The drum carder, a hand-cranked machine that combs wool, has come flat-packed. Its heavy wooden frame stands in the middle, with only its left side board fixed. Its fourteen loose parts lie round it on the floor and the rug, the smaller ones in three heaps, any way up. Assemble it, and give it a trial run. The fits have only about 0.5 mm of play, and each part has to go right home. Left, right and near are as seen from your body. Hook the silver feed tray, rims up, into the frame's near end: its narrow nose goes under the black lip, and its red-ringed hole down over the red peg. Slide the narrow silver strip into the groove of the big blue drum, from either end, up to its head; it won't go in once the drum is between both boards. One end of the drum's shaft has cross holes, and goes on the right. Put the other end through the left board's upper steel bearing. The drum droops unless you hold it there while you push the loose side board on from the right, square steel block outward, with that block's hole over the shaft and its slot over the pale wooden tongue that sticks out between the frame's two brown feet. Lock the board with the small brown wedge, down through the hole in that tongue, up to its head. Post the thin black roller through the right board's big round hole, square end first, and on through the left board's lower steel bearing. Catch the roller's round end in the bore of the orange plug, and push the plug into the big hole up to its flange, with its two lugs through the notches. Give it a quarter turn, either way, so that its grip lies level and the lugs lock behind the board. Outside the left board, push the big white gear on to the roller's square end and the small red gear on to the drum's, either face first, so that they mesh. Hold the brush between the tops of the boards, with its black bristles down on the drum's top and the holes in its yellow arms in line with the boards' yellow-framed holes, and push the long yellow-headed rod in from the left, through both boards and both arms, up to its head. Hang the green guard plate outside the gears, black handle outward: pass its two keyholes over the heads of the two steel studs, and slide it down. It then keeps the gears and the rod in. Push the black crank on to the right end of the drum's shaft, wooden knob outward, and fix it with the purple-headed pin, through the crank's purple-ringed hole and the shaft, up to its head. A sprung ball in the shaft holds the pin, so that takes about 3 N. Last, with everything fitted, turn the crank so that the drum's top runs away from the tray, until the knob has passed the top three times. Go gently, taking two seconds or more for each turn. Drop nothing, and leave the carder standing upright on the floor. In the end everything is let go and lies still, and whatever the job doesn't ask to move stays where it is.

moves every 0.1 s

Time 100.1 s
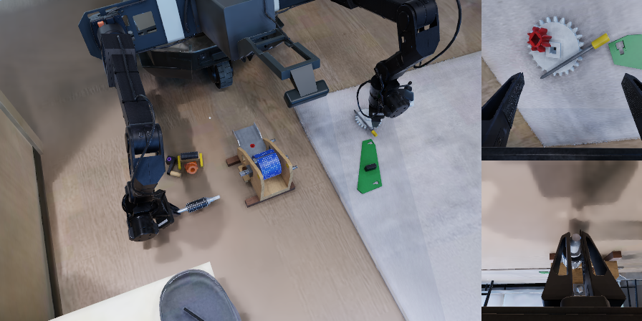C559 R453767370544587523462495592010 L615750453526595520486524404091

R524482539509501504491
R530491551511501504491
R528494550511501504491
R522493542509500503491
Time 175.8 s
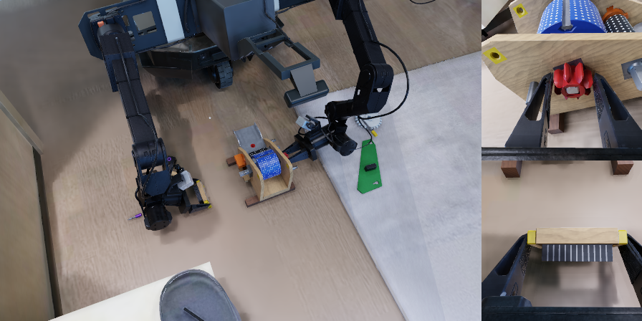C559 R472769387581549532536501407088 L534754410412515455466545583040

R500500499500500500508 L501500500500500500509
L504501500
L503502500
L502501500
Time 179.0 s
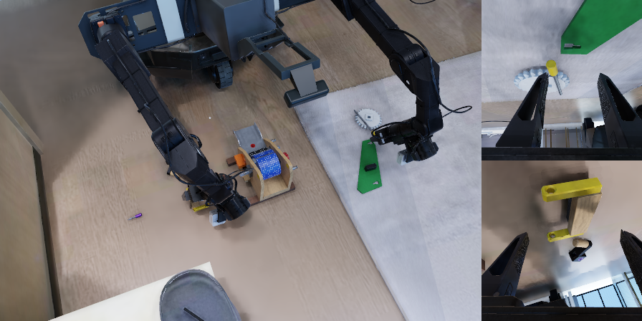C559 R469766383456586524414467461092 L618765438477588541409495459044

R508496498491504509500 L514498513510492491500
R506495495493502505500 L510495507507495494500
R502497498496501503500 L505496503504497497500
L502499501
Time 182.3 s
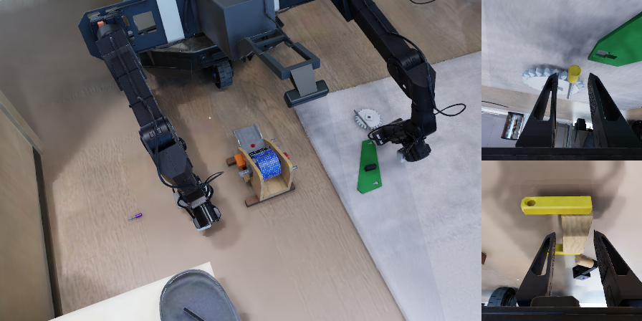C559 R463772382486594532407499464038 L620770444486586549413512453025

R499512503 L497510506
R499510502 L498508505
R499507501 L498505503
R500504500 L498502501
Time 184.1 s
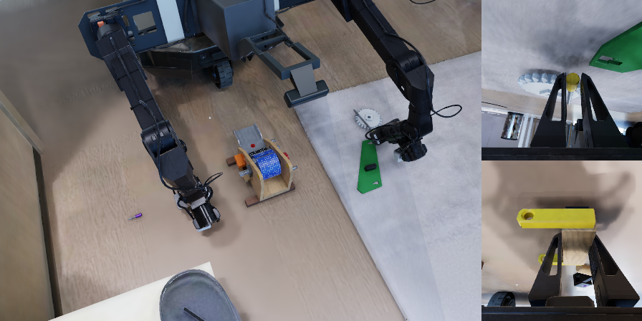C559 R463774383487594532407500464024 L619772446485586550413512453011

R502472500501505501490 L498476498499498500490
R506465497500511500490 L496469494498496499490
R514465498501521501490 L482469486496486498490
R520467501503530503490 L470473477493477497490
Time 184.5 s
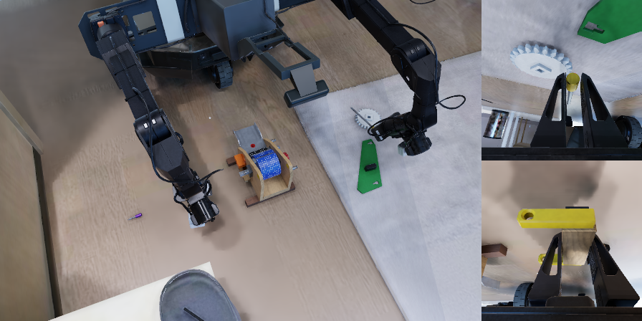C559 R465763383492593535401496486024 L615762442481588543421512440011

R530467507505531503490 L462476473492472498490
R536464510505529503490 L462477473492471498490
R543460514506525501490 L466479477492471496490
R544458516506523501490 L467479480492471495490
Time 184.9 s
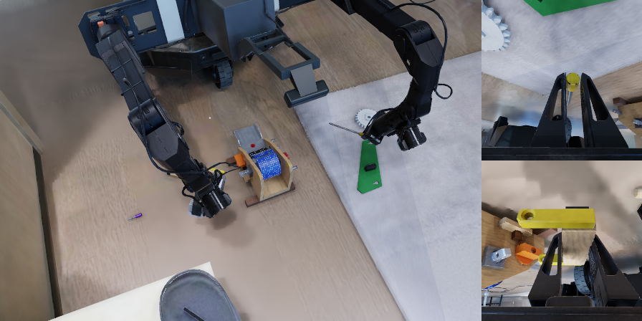C559 R478750388502590544404490526024 L601754431472593523454508411011

R544457518506520501490 L467482481493471497490
R544457519506518500490 L466486481493470498490
R545458519506517500490 L463491477493470502490
R546458518506518500490 L459492475494471507490
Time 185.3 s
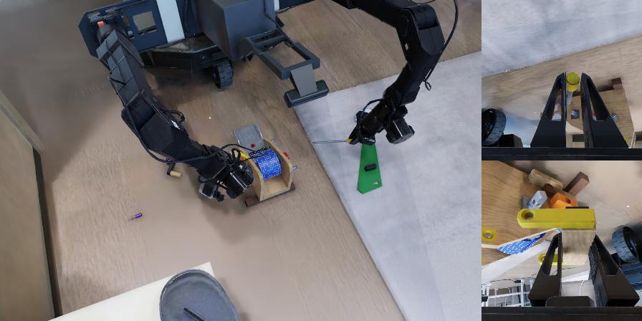C559 R495736396511586549415482550024 L588750422468595501497500400011

R549465515506521501490 L461492474496474510490
R552472513506523502490 L463491476497476511490
R550489507505524504490 L470489480498481509490
R546503507505524505490 L475488485498485508490
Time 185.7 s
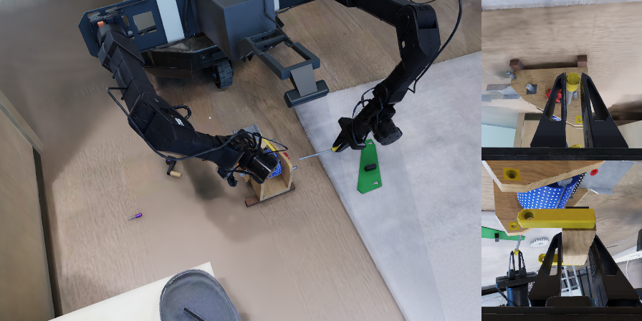C559 R513728400523584549438473574024 L575747414458590487529499404011

R536512502504521506490 L484489490499489506490
R529513500504517505490 L489491494499492505490
R520508499503512503490 L495494497499496503490
R514503500502509502490 L498497499
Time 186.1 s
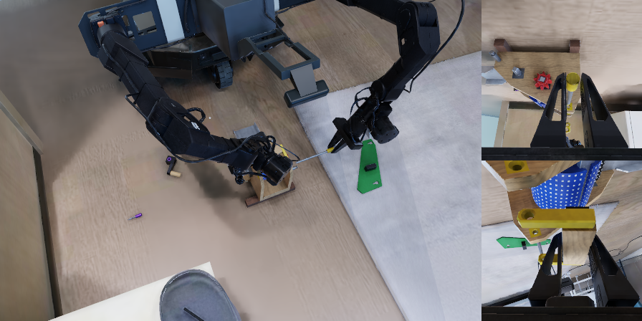C559 R522733400527584547458466584024 L571745412454587482538500408011

R507499500502505501490
R504497499
R502497500
R501497501
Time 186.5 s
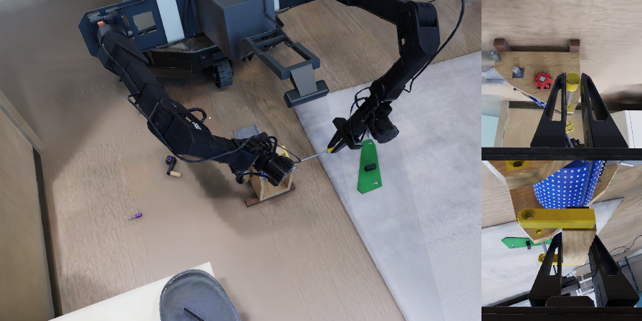C559 R523733400528584547461465585024 L571744412454587481538500408011

R501497501
R501497501
R501498500
hold
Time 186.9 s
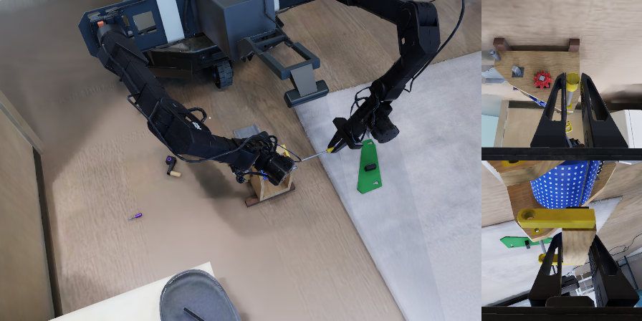C559 R524732400528584547461465585024 L571744411454587481538500408011

hold
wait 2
R499504500
R497508501
R496511500
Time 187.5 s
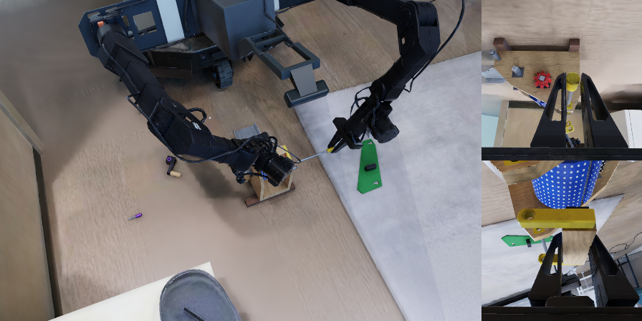C559 R524733400529583547461465585024 L571744411454587481538500408011

R496512501
R497512502499499500490
R498511501
R496508499
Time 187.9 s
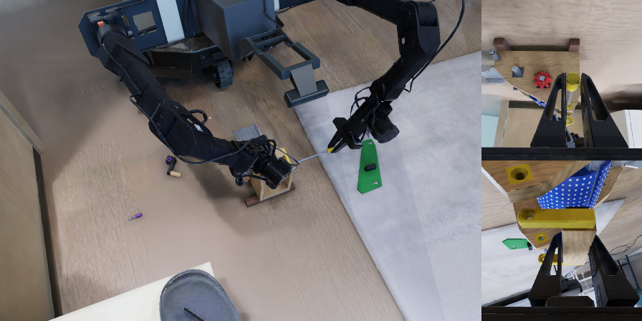C559 R523736400529583547461466585024 L571744411454587481538500408011

R493505498
R494503498
R496502500
R499501498
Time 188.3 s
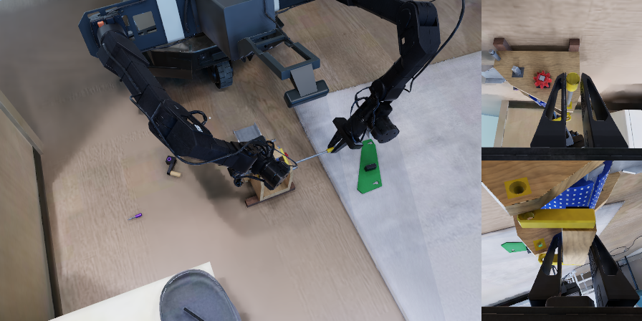C559 R522737400529583548460465585024 L571744411454587481538500408011

R499501498
R499501498
R498501499
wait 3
R500502500499500502490
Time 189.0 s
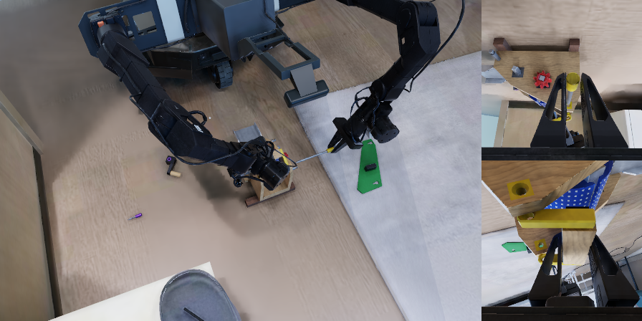C559 R522738400529583547460465585024 L571744411454587481538500408011

R500503500498500505490
R501504501498500506490
R502503502498500505490
R502503503499500504490
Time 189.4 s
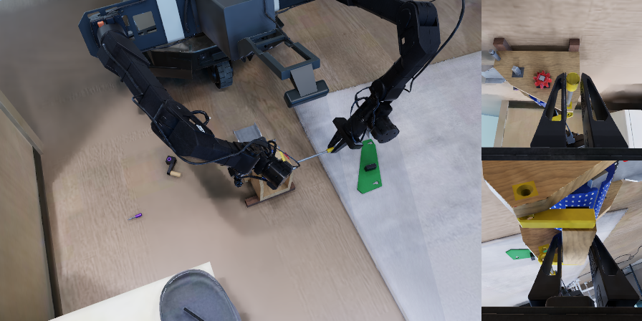C559 R522739399523586544463466586024 L571744411454587481538500408011

R502503503499500504490
R502504503499500503490
R502504503499499503490
R501504503
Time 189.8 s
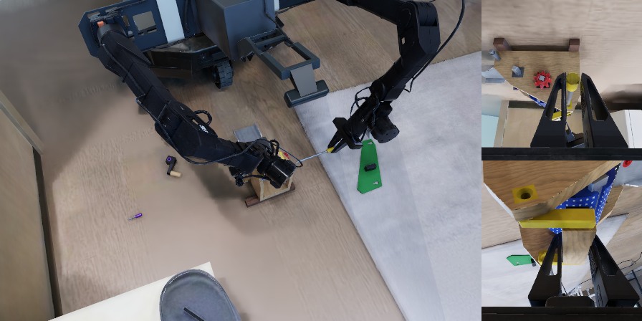C559 R522740399520588543464466587024 L571744411454587481538500408011

R502503502
R502504502
R502504501
R501505502
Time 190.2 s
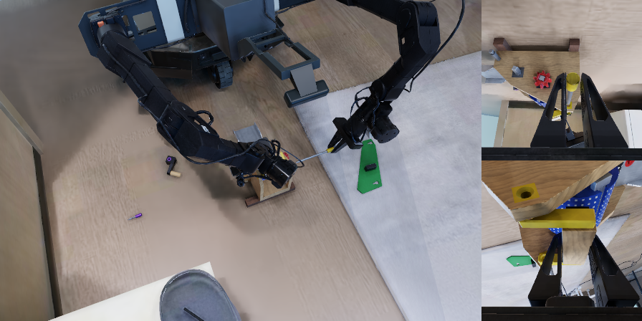C559 R522741400519588543464466587024 L571744411454587481538500408011

R500505502
R500504501
R501503501
R501502501
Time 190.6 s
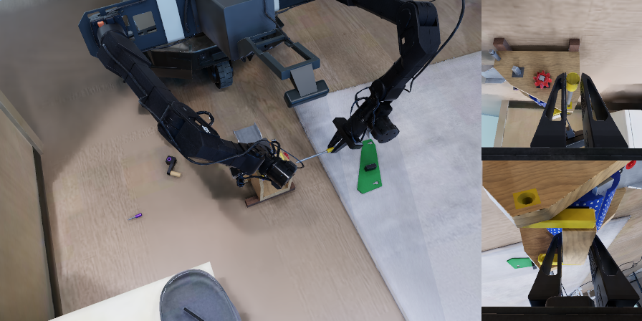C559 R522742399519588543464466587024 L571744411454587481538500408011

R501501502
R500501502
R500501502
R501501502
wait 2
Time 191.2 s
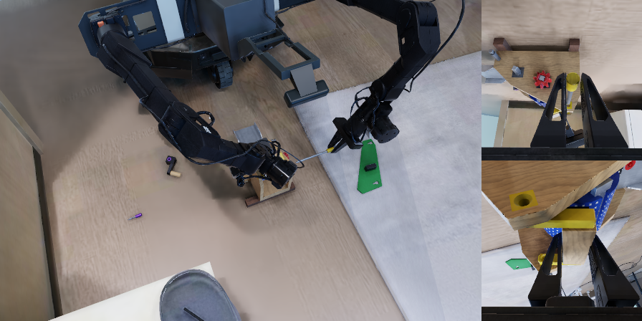C559 R522742400518588543464465587024 L571744411454587481538500408011

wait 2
L496500498501501500490
L493500497
L491500495
L492501496
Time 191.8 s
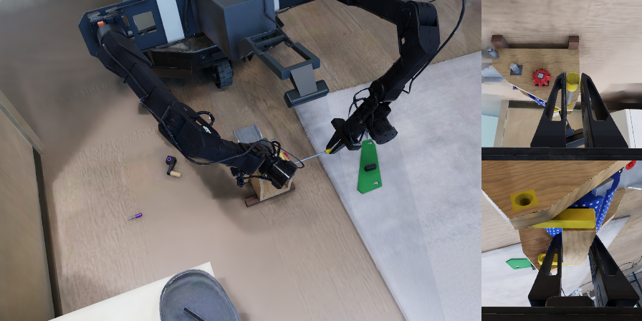C559 R522742400518588543464465587024 L569744410454587481538500407011

L495501498
L497501499
hold
hold
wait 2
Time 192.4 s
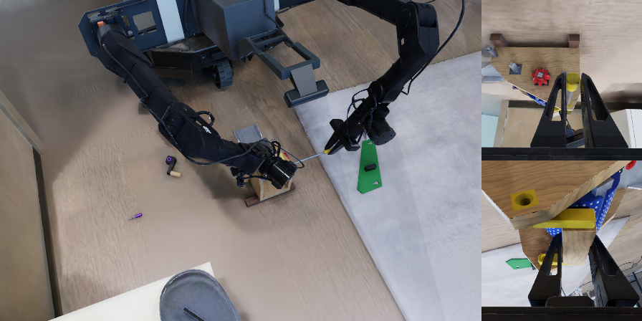C559 R522742400519588543464465587024 L568744410454587482538500407011

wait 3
L499500500
L497500499
L496500499
L496500499
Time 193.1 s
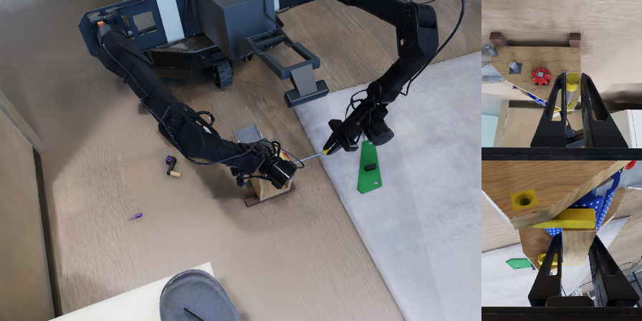C559 R522742400519588543464465587024 L567744410454587482537501407011

L497500499
L496500499
L496500498
L495500498
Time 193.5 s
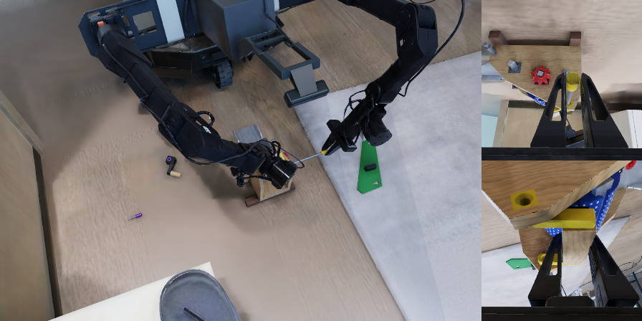C559 R522742400519588543464465587024 L566744409454587482538501407011

L496500498
L496500499
L496500499
L495500499
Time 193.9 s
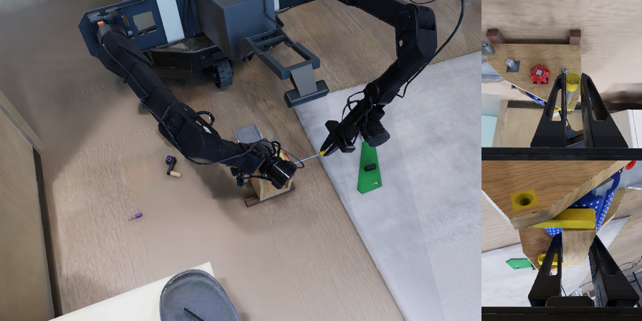C559 R522742400519588543464465587024 L565744408454587482538501407011

L495501499
L495501498
L496501499
L496500499
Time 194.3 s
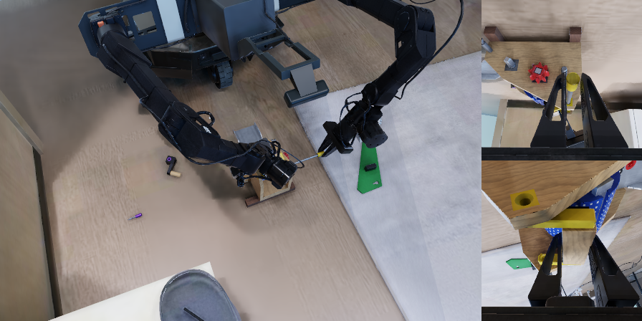C559 R522742400518588543464465587024 L563744408454587482538500407011

L496500499
L495500499
L495501498
L495501499
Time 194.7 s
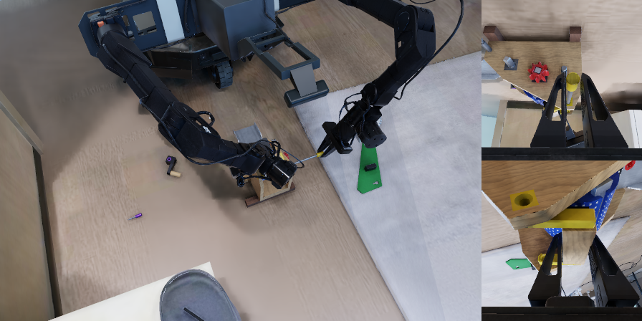C559 R522742400518588543464465587024 L562744407455587482538501407011

L495501500
L496501500
L496501500
L496501500
L496501500
L496501500
L496500500
L496500500
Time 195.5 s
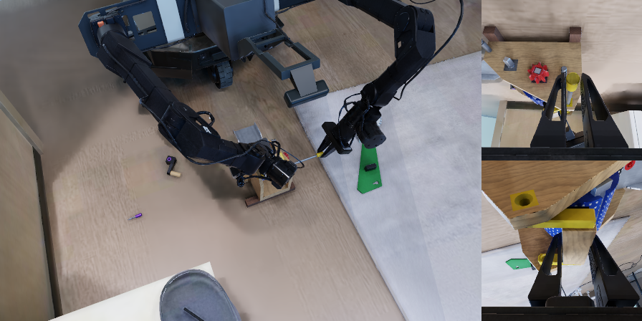C559 R522742400518588543464465587024 L562744407455587482538501407011

R500500500500501499514 L491501498
L486501496
R499499500501500500496 L483500495
R498499501501499500489 L486499494
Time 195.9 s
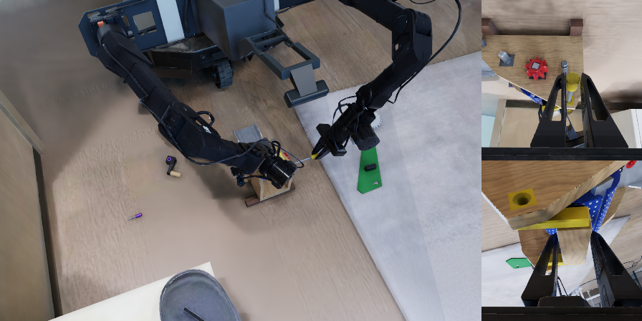C559 R522742400519588543464465587028 L557744405454587482538500407011

R499499499500500500494 L486500495
L486500495
L486500495
L486500494
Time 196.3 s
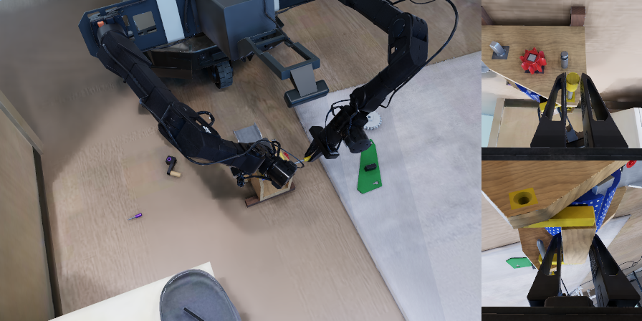C559 R523742400519588543464465587025 L552744403454587482538500407011

L487500495
L488500496
L494500498
hold
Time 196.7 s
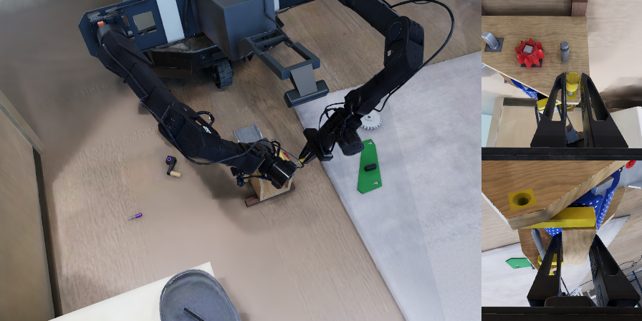C559 R522742400519588543464465587025 L548744402454587481538500407011

hold
hold
L500500500
L498500500
L497500499501500499490
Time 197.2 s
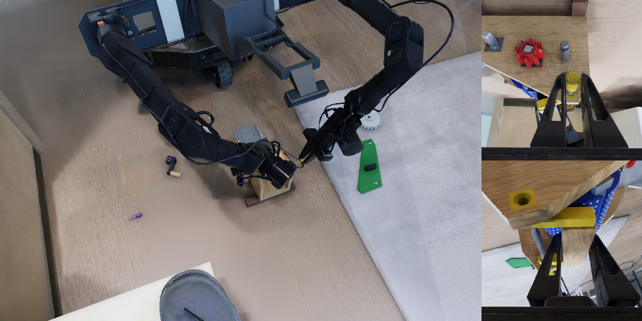C559 R522742400519588543464465587025 L548744401454587482538501407011

L496500499
L496500499
L496501499
L496501499
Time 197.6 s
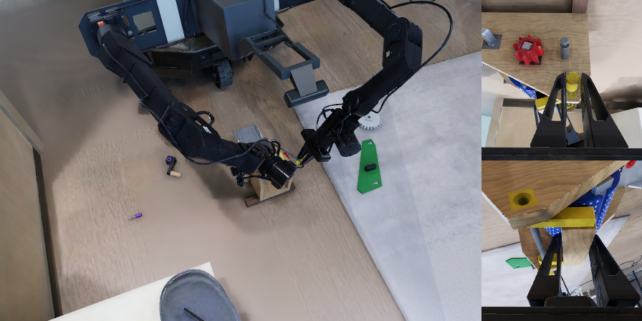C559 R522742400519588543464465587025 L546744401454587482538501407011

L496500499
L496500500
L496501500
L497501500
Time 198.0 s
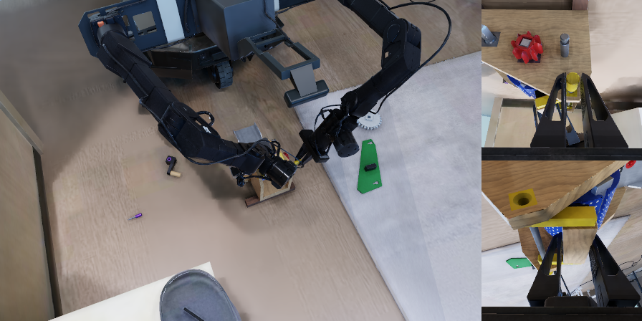C559 R522742400519588543464465587025 L545744400455587482538501407011

L497501499
L496501499
L496501499
L496501500
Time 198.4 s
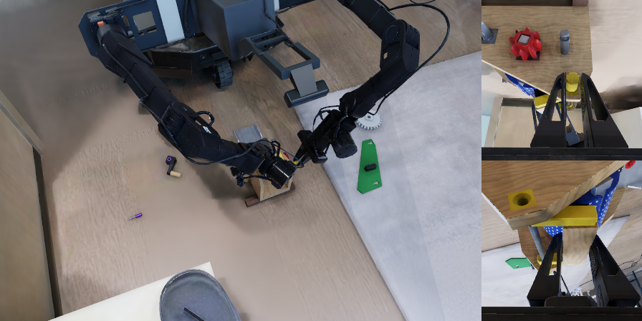C559 R522742400519588543464465587025 L544744400454587482538501407011

L496501500
L497501500
L496501500
L496501500
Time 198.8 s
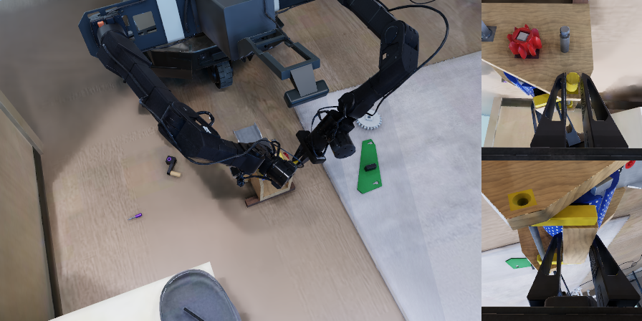C559 R522742400519588543464465587025 L542744399455587482538501408011

L496501499
L495501499
L495501499
L496501500
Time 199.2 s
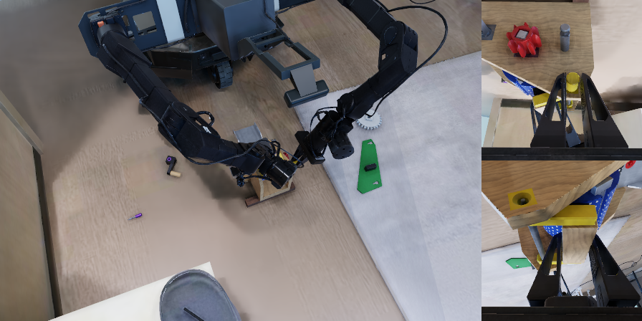C559 R522742400519588543464465587025 L542744399455588483538501408011

L496501500
L496501500
L496501500
L496501500
L496501500
L496501500
L496501500
R500500500500500500509 L496501500500500500526
R500500500500500500509 L496501500500500500526
R500500500500500500506 L497501500500500500521
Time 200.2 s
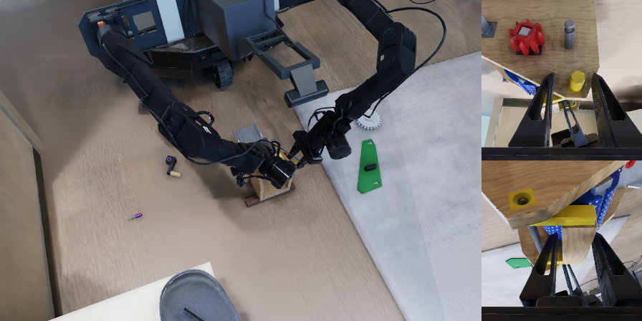C559 R522742400519588543464465587033 L540745400454587483537502407034

L502500499
L503499498
L502500499
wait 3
R498492497 L504492502
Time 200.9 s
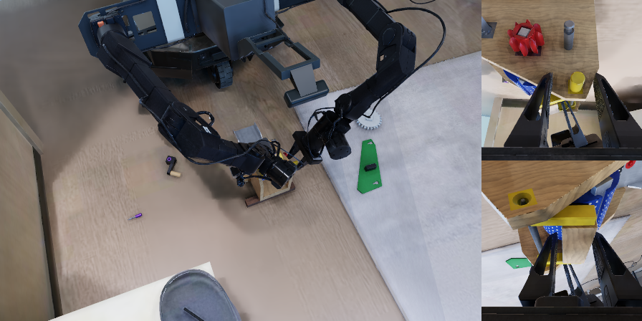C559 R522742400519588543464465587034 L541745399455588483538501407036

R497484493 L508485503
R495476489500498499500 L515478506499502499500
R494472488499497498500 L519476510499504499500
R488474489495488494500 L528485522498513495500
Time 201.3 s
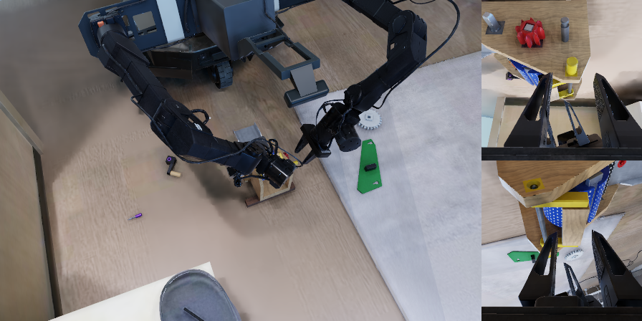C559 R520734396519588543459468585034 L547737401456588483533498406036

R483477491492479489500 L535494530497521492500
R475484498490472488500 L540505537498525489500
R472490501489469488500 L541510537498527488500
R471495506489468488500 L540514537498528488500
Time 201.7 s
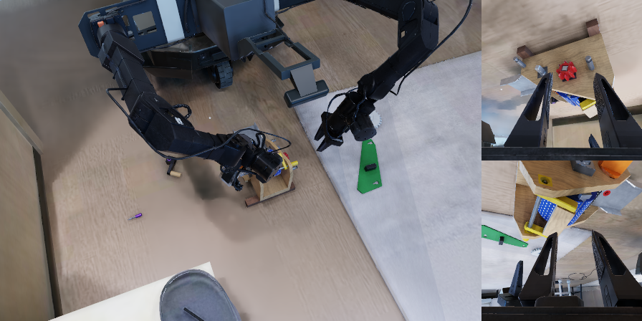C559 R511728394520591537424490564034 L562739414466594492497490401036

R471499507489468488500 L539515536498529489500
R470504510490467490500 L538517534498529489500
R471507511490467490500 L538518533498529490500
R472511512490467491500 L537519532499530491500
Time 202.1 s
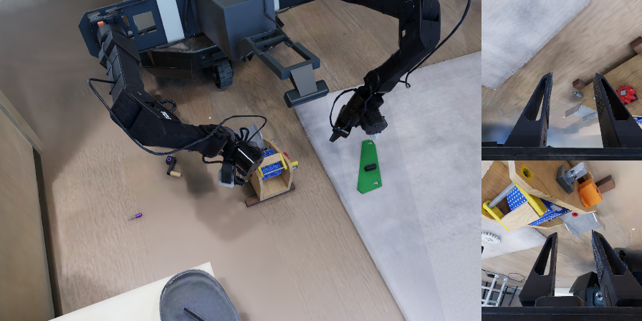C559 R500730397519593531403512521034 L576745426478598500453489412036

R472512512490468491500 L537519531500530491500
R473515513491467492500 L537519530500530493500
R473516513491467493500 L536520532502531494500
R474519514492467493500 L536520533503531495500
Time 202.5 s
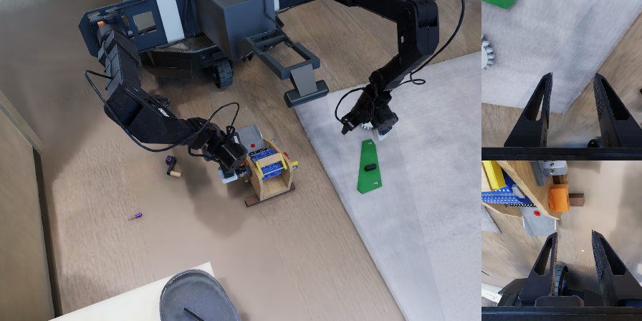C559 R491736401517595526407525471034 L591753436489599505419494442036

R474520514493466493500 L535519533503531496500
R474522513493466494500 L536516534503530497500
R474523514493466495500 L536514535504530498500
R474524514493466495500 L534509535505528498500
